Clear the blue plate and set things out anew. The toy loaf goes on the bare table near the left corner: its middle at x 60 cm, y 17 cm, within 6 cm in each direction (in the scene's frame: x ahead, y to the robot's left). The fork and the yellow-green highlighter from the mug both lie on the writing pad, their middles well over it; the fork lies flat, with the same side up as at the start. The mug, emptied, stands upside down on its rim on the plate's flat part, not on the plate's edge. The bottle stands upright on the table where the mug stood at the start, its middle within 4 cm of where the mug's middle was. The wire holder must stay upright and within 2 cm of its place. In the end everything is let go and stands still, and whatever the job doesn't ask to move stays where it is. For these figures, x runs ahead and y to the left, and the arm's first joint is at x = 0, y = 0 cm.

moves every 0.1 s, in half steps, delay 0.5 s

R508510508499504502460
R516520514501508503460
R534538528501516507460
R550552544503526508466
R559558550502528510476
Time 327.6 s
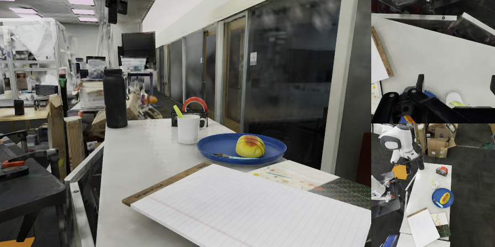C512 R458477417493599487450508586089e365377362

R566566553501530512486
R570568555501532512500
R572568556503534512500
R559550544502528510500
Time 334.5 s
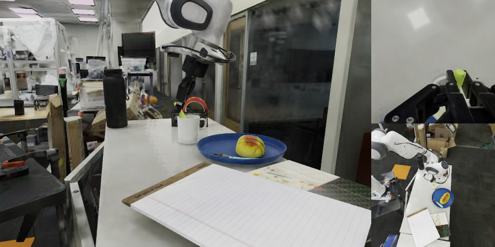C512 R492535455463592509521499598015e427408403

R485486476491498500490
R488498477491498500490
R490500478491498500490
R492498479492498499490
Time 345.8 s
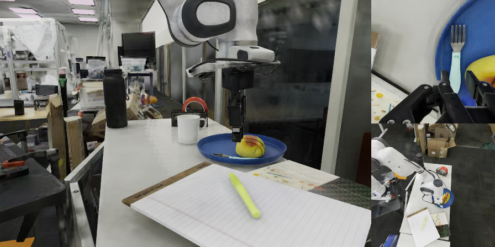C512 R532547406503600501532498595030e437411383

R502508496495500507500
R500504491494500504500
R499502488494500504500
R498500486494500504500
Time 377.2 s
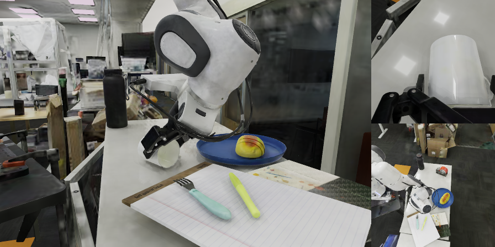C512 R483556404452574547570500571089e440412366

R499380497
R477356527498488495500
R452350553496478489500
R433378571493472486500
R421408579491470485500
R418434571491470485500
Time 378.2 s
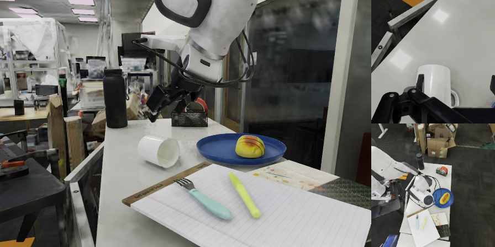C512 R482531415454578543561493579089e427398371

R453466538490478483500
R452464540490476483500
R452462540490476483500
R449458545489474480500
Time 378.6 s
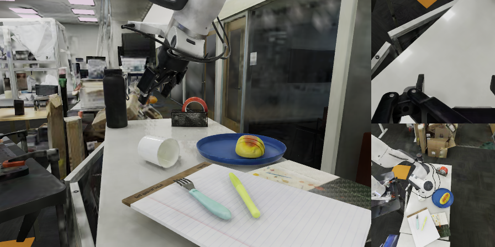C512 R475525425454581536551490586089e418391376

R456466535490478483500
R454464539488478482500
R455464541489478480500
R453460547489476480500
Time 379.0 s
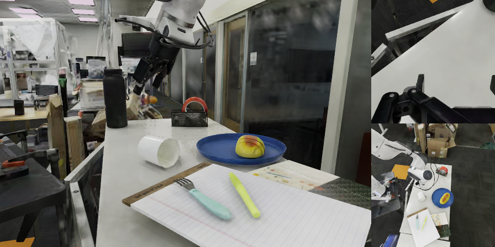C512 R469520435457585530540488591089e411387379

R460466537490480483500
R461466538489478480500
R461468539489478480500
R459466548490476478500
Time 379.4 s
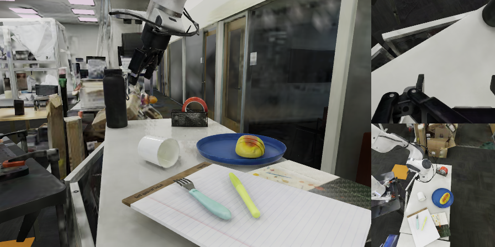C512 R463514445460588524527486595089e404384382

R465472539491480481500
R463472543491478481500
R464474546490478478500
R462474555490476478500
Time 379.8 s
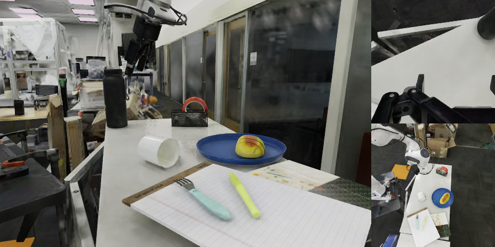C512 R457509454465592519515486598089e398382383

R470476548491480481500
R470478552493478482500
R473480556494476480500
R471480566493476477500
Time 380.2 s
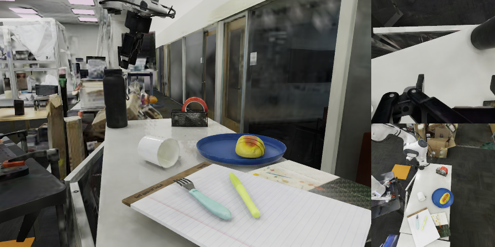C512 R451504463470595514502486599089e393381385

R475484557494480480500
R472488562494480480500
R473494567494478480500
R474498574494476480500
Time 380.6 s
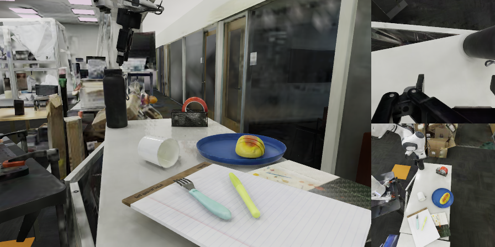C512 R444501473477597509489488599089e390381387

R477500566494480484500
R481504562495482487500
R489506554497484488500
R493508550497486488500
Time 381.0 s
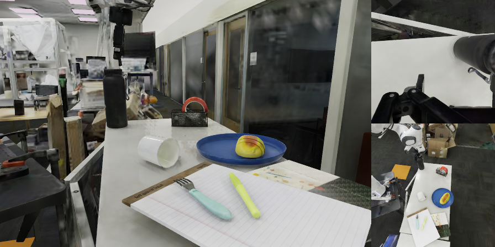C512 R438498482486599505477492597089e388381389

R496508544496490489500
R496506538498492490500
R499506532497492492500
R505504522497496492500
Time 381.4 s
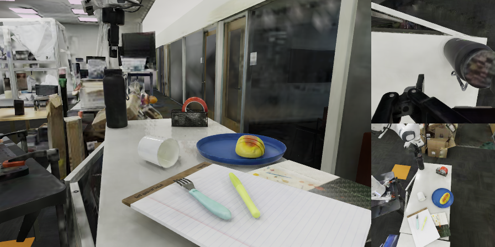C512 R432498491492600502466495594089e389382392

R506504520497496492500
R504504519497496492500
R502504521498496495500
R499504522498496495500
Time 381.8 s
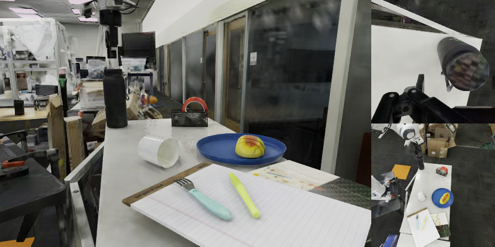C512 R430498497495600501460497592089e391383394

R503502517498496495500
R508502512498498495500
R509502509
R511502505
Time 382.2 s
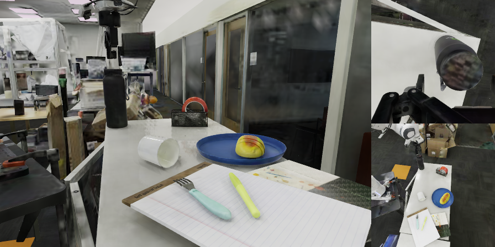C512 R429498499497600501458498591089e392384396

R511502505
R509502504
R507502503
R505502502
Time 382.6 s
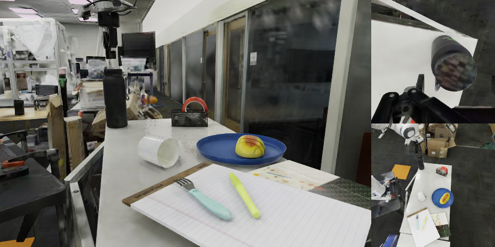C512 R428498501498600501457498590089e392384396

R504502500
R503500497
R502500495
R500498496
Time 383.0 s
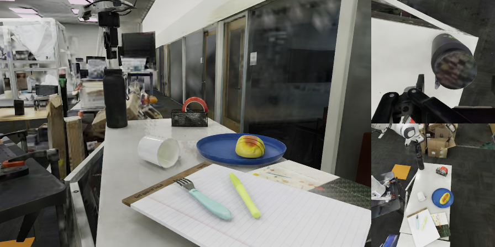C512 R429499501499600501457499590089e393385397

R498498495
R497498497
R497498497
hold
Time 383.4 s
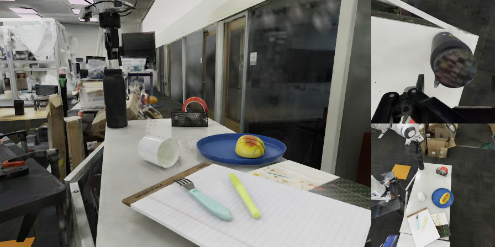C512 R430499502500600501457499590089e393385397

hold
hold
R499508497
R497520497
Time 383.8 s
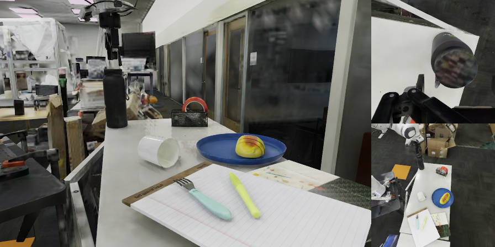C512 R430499501499600500457500590089e394385397

R495530498
R495540498
R495546502
R497548507
R499550513
R501550513
R501550513
R502548514
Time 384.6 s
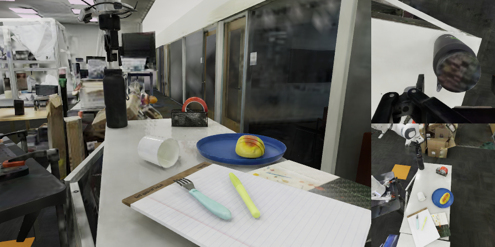C512 R429502500499600498457501590089e395386398

R501538512
R501526512
R500516509
R500510509
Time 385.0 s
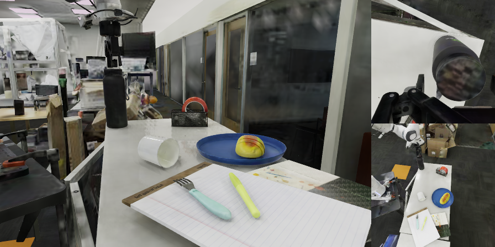C512 R429508501499600498457501590089e397387400

R502508510503500497460
R502506510503500497460
R501506507503500497460
R500504504503500499460
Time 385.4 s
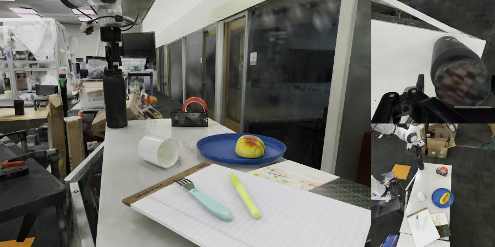C512 R429511501498600498457501590089e399389402

R500504500501500498460
R500504500501500498460
R500494500501500498460
R500486500
